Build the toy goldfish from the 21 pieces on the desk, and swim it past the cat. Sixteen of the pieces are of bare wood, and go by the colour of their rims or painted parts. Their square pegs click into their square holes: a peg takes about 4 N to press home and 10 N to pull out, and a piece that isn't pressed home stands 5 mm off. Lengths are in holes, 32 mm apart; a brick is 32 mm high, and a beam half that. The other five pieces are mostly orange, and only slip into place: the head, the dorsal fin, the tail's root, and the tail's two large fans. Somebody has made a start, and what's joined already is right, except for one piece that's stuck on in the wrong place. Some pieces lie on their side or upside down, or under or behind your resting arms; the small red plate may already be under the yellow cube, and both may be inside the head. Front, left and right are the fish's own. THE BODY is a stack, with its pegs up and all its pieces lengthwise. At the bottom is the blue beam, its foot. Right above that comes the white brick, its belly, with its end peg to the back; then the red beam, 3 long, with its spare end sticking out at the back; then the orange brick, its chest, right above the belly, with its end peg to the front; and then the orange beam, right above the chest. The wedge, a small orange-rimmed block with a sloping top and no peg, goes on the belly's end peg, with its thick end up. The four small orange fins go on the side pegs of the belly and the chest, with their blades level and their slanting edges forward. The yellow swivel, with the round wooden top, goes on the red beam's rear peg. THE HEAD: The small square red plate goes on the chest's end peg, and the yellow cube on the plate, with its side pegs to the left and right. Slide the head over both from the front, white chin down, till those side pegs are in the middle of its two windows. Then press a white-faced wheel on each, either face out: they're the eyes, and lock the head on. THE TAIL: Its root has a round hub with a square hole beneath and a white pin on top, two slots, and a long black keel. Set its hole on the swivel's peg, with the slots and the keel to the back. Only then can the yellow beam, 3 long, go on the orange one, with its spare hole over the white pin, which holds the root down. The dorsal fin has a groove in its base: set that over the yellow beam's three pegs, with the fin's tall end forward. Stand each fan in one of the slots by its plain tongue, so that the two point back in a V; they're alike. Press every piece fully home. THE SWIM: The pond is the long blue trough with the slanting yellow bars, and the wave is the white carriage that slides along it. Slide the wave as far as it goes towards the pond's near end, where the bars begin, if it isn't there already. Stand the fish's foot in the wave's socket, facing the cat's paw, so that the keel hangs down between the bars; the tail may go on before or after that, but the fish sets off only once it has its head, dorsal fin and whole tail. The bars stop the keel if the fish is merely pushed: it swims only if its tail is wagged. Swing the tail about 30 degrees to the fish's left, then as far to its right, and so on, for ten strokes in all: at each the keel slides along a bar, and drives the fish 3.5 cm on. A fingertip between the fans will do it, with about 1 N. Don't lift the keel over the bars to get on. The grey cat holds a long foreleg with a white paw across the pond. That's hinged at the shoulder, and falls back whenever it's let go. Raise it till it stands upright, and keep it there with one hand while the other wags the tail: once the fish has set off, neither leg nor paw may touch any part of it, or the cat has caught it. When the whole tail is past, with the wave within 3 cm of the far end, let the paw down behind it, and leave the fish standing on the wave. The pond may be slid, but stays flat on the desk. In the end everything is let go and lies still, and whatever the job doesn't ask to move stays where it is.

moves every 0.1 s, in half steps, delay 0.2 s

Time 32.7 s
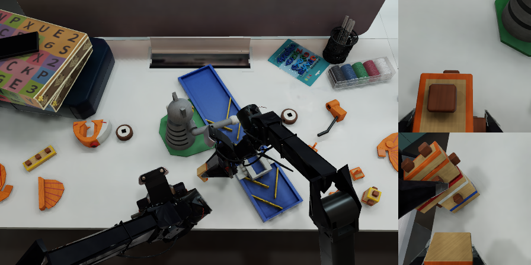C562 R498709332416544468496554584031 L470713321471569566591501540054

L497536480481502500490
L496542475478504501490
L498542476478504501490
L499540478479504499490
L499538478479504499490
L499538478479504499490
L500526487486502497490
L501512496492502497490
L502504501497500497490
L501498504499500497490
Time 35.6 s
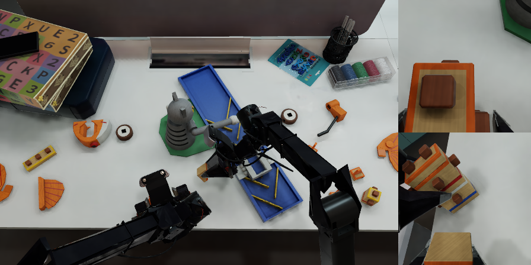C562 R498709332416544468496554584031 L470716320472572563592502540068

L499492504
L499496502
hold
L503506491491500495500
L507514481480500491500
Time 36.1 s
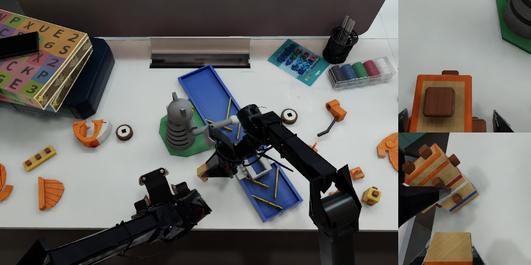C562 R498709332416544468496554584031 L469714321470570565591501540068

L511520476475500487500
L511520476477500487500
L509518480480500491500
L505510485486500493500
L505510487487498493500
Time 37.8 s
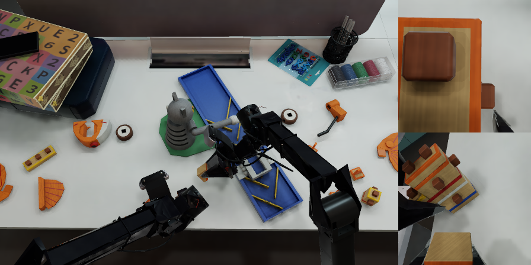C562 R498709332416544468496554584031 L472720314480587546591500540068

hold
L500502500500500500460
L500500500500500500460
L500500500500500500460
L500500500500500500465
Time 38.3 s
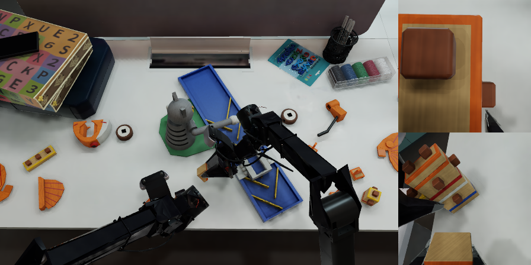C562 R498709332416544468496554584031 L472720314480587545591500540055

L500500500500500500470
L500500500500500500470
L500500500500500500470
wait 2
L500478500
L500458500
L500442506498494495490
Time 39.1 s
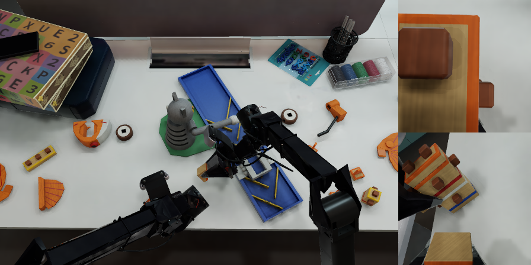C562 R498709332416544468496554584031 L472720314480587545591500540031

L499440510493490491490
L499460515484482486490
L499476515478478484490
L503488516474476482490
L503488514475476480490
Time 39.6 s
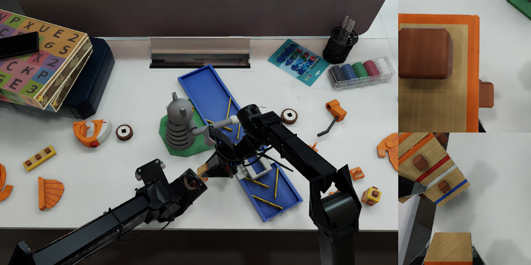C562 R498709332416544468496554584031 L473709316484592536588497548031

R498486495505506498490 L505488515476476479490
R495472490510510497490 L505486515476476479490
R488452485517516495490 L505486515475476480490
R486446485522522493490 L505486515475476480490
R483458481525528490490 L504486512476476479490
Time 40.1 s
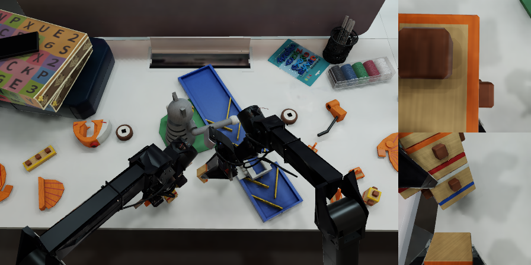C562 R498706330416546472500551586031 L475706321494599514575495565031

R483472483527530489490 L504486512476478479490
R480488484528532487490 L507486511477480481490
R481496487528534487490 L507488509480482484490
R483494490529536491490 L504492501487490489490
R486490491529536496490 L501494496494496494490
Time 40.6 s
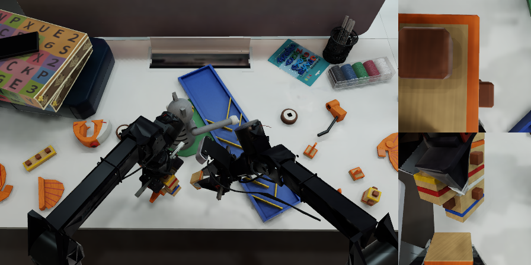C562 R494699322418557498520533592031 L475704325508600497561498579031

R488488492529536497490 L504496495
R490490492530538498490 L503496497
R489494494529536497490 L503496499
R491496497526534499490 L503496499
R495494502521526501490 L503496499
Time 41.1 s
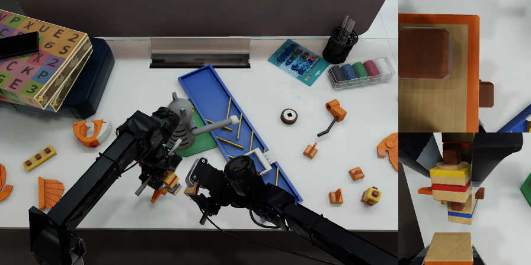C562 R491700316425560529543512589031 L476703325511599493559499581031

R492492510515518501490
R488490517510512501490
R485494518508510503490
R485494518508510503490
R483492517508510503490
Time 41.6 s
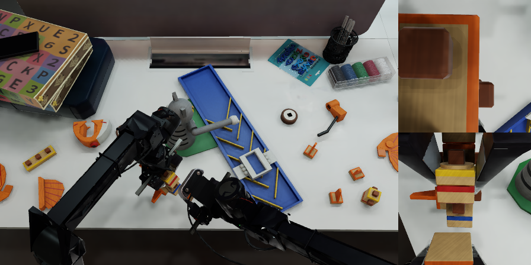C562 R489701315431558544554501584031 L476703325512599493559499581031

R486490516508508503490
R491488514507506505490
R496488511507506505490
R497488509505506504490
R499490508503504503490
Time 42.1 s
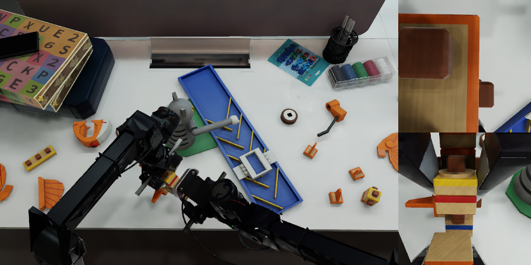C562 R486701316432557547556499583031 L476703325512599493559499581031

R499492508504504501490
R499492508
R500494506
R499496502
hold
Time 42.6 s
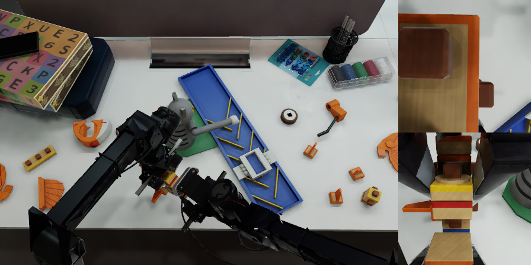C562 R486701317433556549558498582031 L476703325512599493559499581031

hold
R494500504
R491500507
R488500509
R488500509502500501490
R488502509
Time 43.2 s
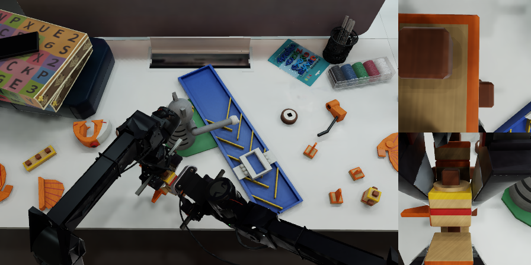C562 R485700318433556549558498581031 L476703325512599493559499581031

R488500509
R492500506
hold
hold
hold
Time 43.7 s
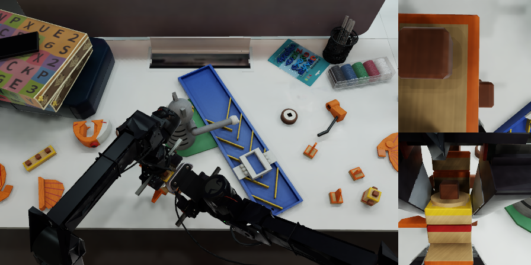C562 R482700320433555550558498581031 L476703325512599493559499581031

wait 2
R497498501501500498490
R497500503
R497504501
R497502501
R497500501
R497500501
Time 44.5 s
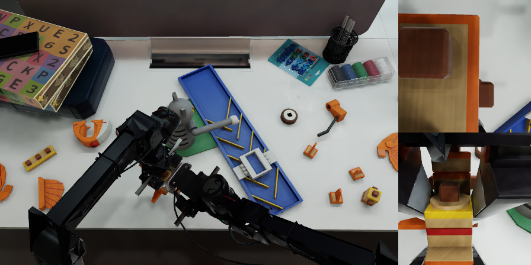C562 R482701320433555550558498581031 L476703325512599493559499581031

R498502499
R500502500
R502504501
R501504503
R501502503
R499502502
R500502500
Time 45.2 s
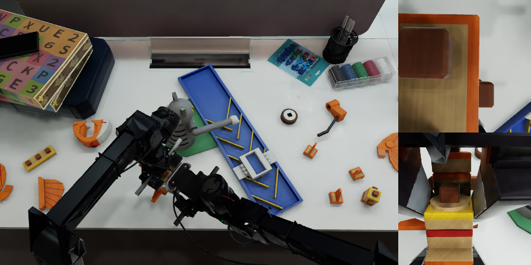C562 R482701320433555550558498581031 L476703325512599493558499581031

R497504501
R497506503
R497504503
R500504500 L503500497
R502504501 L503500497
R502504501 L503500497
R502504501 L505500498
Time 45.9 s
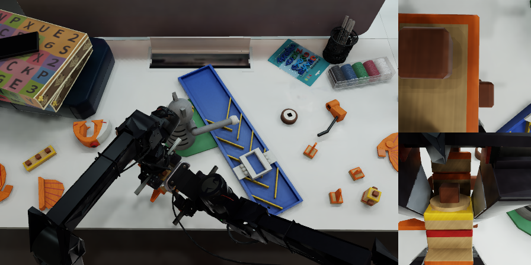C562 R481701321433555550558498581031 L475703326511599494558499581031

R500504500 L505500498
R502504501 L503500497
L503500497
L505500498
L503500497
L503500497
L503500497
L503498497
L503498497
L503498497
R502500501501498498490 L503498497
L503498497
L503500497
R503502499
hold
R503502499
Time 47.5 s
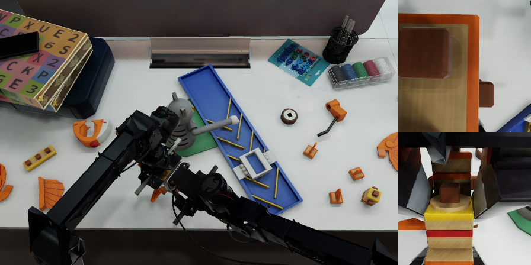C562 R481701321433555549558497582031 L475703326511599494558499582031

R503504499
R504502501
R503502503
R498500499
R496498499
R498500499
R501504498
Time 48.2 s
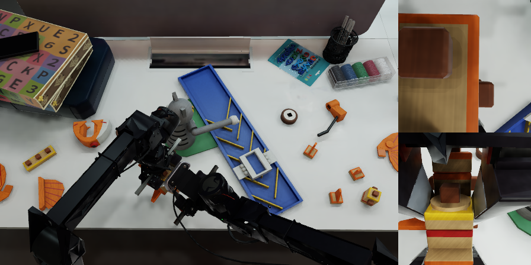C562 R481701321433555549557497582031 L475703326512599493558499582031

R500502500
R499502502
R497502503
R496504505
R496504505
R497502503
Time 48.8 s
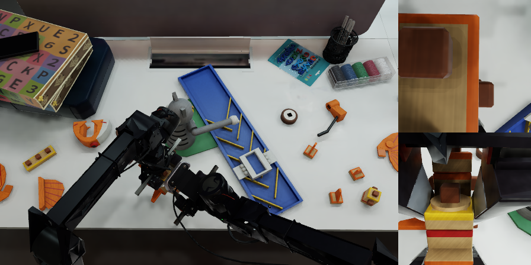C562 R481701321433555549557497582031 L475703326512599493558499582031

R499502504
R499502504
hold
hold
R497502503
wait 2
L503498497
L503498497
L503498497
L503498497
R494508506501500503490 L503498497
R488514510502498505490 L503498497
R480520514504498508490 L506498496
R476528515502498507490 L512498491496502494490
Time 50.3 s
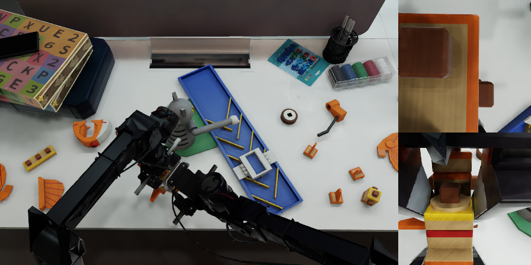C562 R480701321432554549557497582031 L474704326510599495558499582031

R484520509 L512498491
R494512504 L516496491496502492490
R499512502 L522496487493502489490
R500512500 L522496487493502489490
R500512500 L522496487493502489490
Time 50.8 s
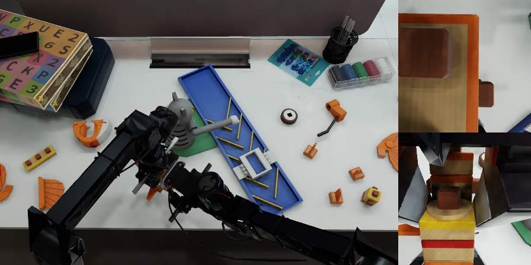C562 R477704323429550549556498583031 L473704327507600496557499582031

R500512500 L522496487493502489490
R500512500 L522494487493502489490
R500512500 L522496487493502489490
R500512500 L522496487493502489490
R500512500 L522494487493502489490
R500512500 L522496487493502489490
R500512500 L522496487493502489490
R500512500 L522494487493502489490
R508506496496502494490 L522496487493502489490
R517500489495502490490 L522494487493502489490
R524496485494504487490 L521496488495502490490
R524492485494504487490 L513496492496502494490
R515496493494504492490
R505500498 L495500502
R502502501 L492504506
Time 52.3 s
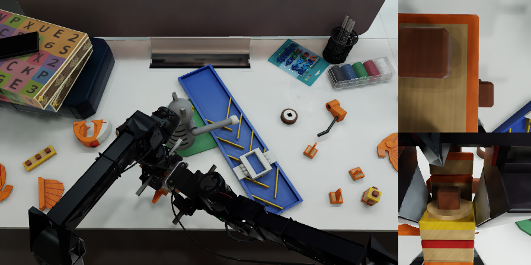C562 R481702321433556548557497582031 L476703325513599492558499581031

L492504506
L492504506
L492504506
L492504506
L492502506
L492502506
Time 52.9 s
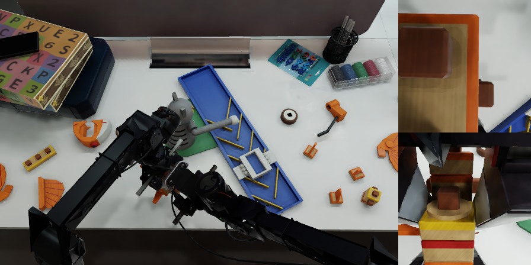C562 R481702321434557548557497582031 L477703325513599492558499581031

L492502506
L492502506
L492502506
L492502506
L494502506
L494502504
L494502504
L494500504
L495500502
L495500502
L495500502
L495500502
L495500502
L495500502
L495500502
L497500501
L496502501
L496502501
R501500498501500498523 L497500501
R501500498501500498523 L497502501
R500500500500498500519
R489490496502494507500 L518498496497500490490
R487488495502494507500 L521498495498500489490
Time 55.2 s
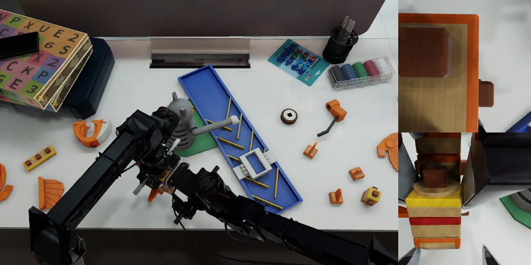C562 R482704321437560550559495580049 L474703326507600494559501581031

R489490496502496505500 L514498497498500493490
R492492497 L509498499
R510488491499498502500 L504498499
R526484482497500501500
R548472473
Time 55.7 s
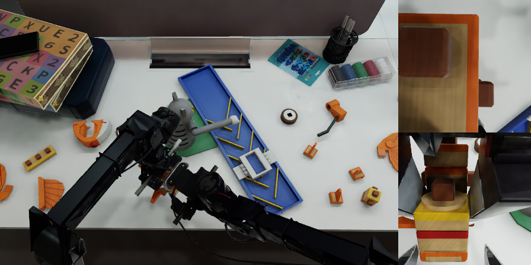C562 R481703321435558549558496581052 L475703325511599492558500581031

R563466467
R572484490494502494500
R574506512493502489500
R577524523492500487500
R572522524491498488500
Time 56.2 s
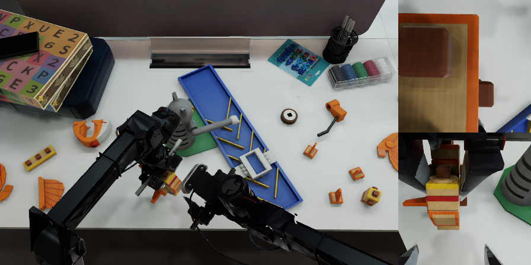C562 R491695316434557549558498582052 L476703325511599492558500581031

R570518525491498488500
R570518525493498489500
R570518525493498489500
R569516527493498489500
R570516525491498488500
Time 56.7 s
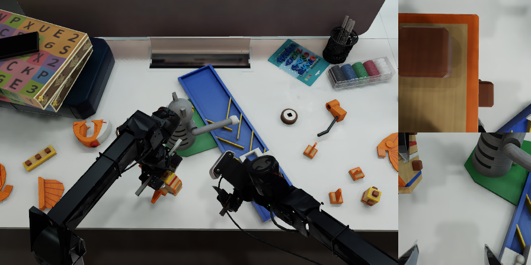C562 R509699324440565547560497580052 L476703325511599492558500581031

R568514524491498490500
R568516522491496490500
R569516520493496491500
R569516520493496491500
R569514520490498492500
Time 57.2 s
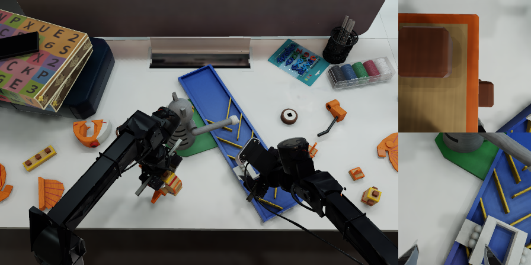C562 R528702332446572544560496580052 L476703325511599492558500581031

R568514522490498492500
R567514520490498492500
R567514520489496494500
R568514518489496494500
R540510506492496497500
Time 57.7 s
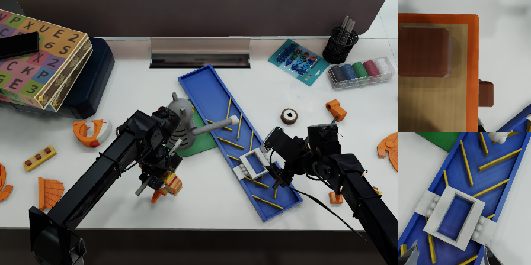C562 R546704340452577541561496579052 L476703325511599492558500581031

R538510505492498497500
R551510512492498497500
R570514519491500495500
R569516516489498494500
R565518515489496496500
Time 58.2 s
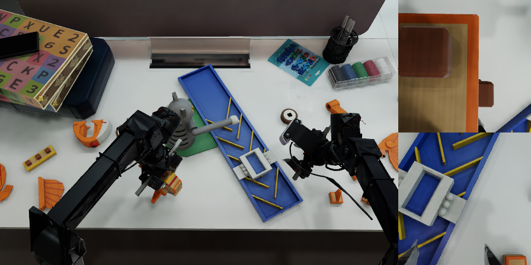C562 R559706345455581538561497579052 L476703325511599492558500581031

R566518513489498496500
R561526513491498497500
R552532510491498497500
R542534507492498499500
R531526503494498500500
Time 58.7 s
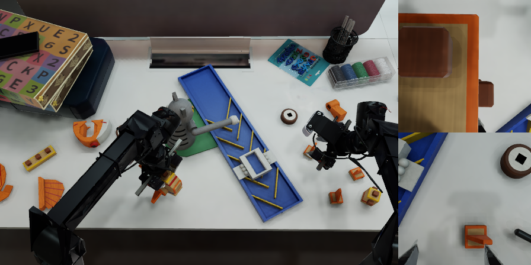C562 R575709351459585534561497579052 L476703325511599492558500581031

R519526500
R510526497496498501500
R507524498
R505522498
R503520497496500501500
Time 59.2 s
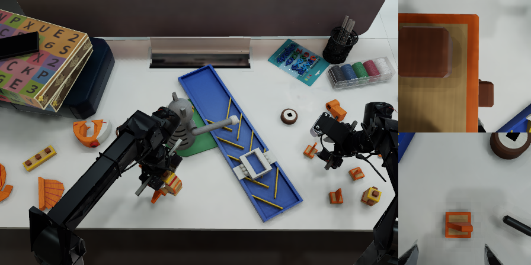C562 R582716353461586532560498580052 L476703325511599492558500581031

R504520495
R506520496
R506520494
R505516493
R500510494
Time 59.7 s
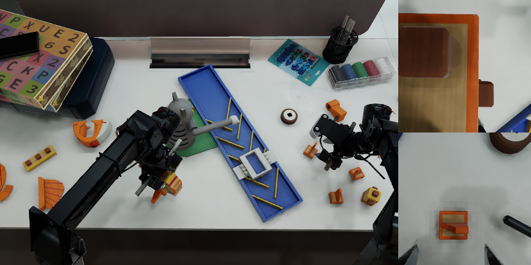C562 R583720354461586531560498580052 L476703325511599492558500581031

R498506493
R498506493
R499506491
R501506492
R500504494
R498502495
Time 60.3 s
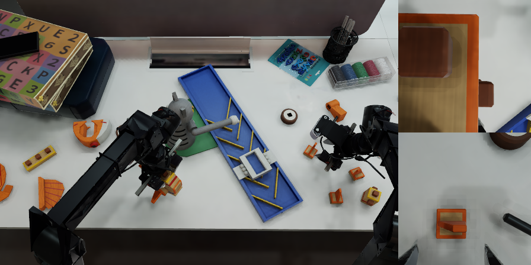C562 R584721354461587531560498580052 L476703325511599492558500581031

hold
hold
hold
R494510506
R485520512498502499500
R485528514
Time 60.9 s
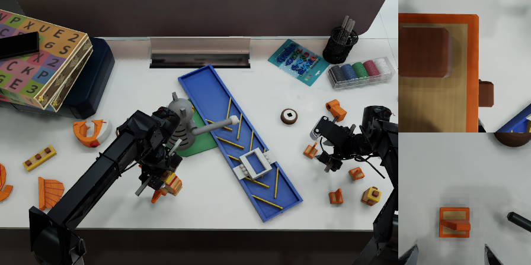C562 R584722353460587530560500580052 L476703325511599492558500581031

R487526512
R493522513
R494516511
R495508507
R495508507
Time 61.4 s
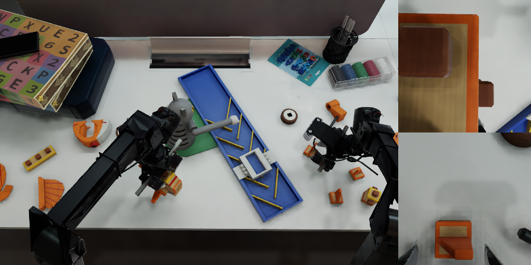C562 R581727355461587529560501580052 L476703325511599492558500581031

R495512507
R495516507
R495514509
R497508508
R499504504
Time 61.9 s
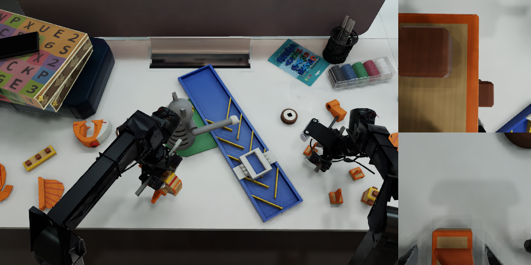C562 R580730356461587529560501580052 L476703325511599492558500581031

hold
hold
hold
hold
hold
hold
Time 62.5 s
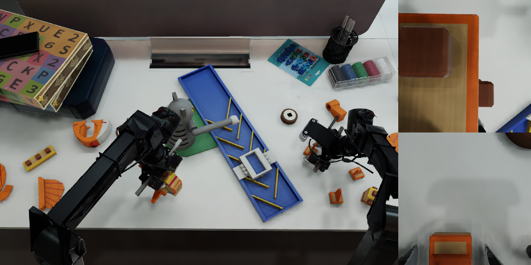C562 R580731356461587529560500580052 L476703325511599492558500581031

hold
R499498502502500501460
R499498502502500501460
R499498502499500502461
R500498500499500502470
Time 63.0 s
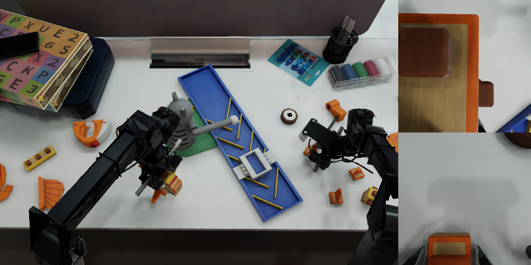C562 R580731356461587530560500580035 L476703325511599492558500581031

R500498500499500502470
R498500499499500502470
R499480497 L509500499504500499490
R499458497 L518500498510500501490
R494440494497506501490 L525500496514500503490
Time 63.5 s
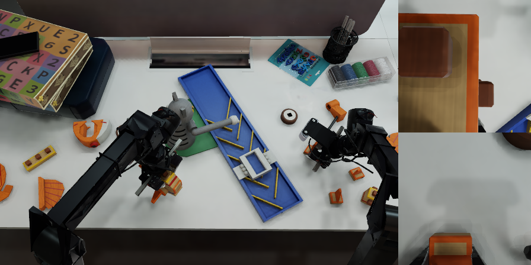C562 R580731357461587530560500580031 L476703325511599492558500581031

R488434492494514504490 L526500499516500503490
R481448483487524506490 L532498501520498505490
R476464477480532508490 L537498503526498505490
R476472477478536507490 L542498502528498504490
R476472477478538507490 L543498505530498504490
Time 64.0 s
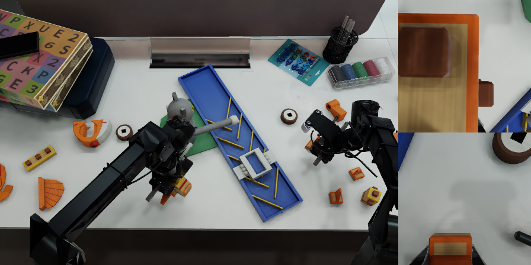C562 R577719355461587529568506573031 L483703323510599504560491580031

R478470477480538508490 L545498505530498506490
R478470477478538507490 L546498508531498507490
R479472476478538507490 L546498508531498507490
R476472477479538505490 L543500509531496507490
R476472477481540506490 L543500509532496505490
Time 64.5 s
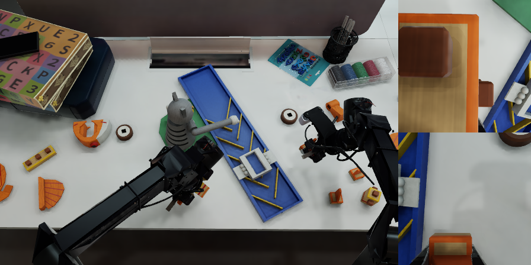C562 R570712350462589525584522549031 L494702322507597525562476575031

R478472477481540506490 L543498509532496505490
R479472476478540507490 L545496510532498505490
R479472476478538507490 L548494509535498504490
R478472477478538507490 L547490510535496502490
R478472477481538506490 L547488510535496502490
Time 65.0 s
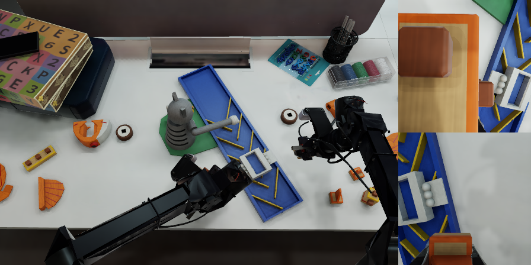C562 R565706345463591521592532521031 L505702321504590543563464568031

R478472477481538506490 L548490509535496504490
R478470477481538506490 L548488509537496505490
R478470477479538505490 L547486506537496503490
R479472476479538505490 L545484505537496503490
R479472476479540505490 L545482503537496503490
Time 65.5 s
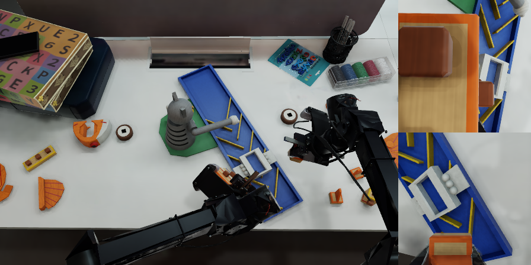C562 R558699339463591517591540486031 L518701319503577564565450557031

R481472476479540505490 L545484503537496503490
R479472476479538505490 L545484503537496503490
R481474476481536506490 L543484505535494502490
R488482485488526504490 L525484507527494501490
R488482487488524504490 L518484509525494502490
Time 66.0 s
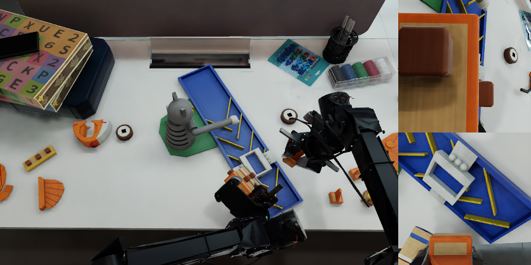C562 R552692334462592512580539454031 L530700317503560580567439543031

R486482486488524504490 L520484509525496502490
R485482484488522504490 L521486507525496502490
R487490489491516501490 L516488503520496503490
R488498492496510501490 L511486506518496502490
R488502492497508501490 L506486508518496504490
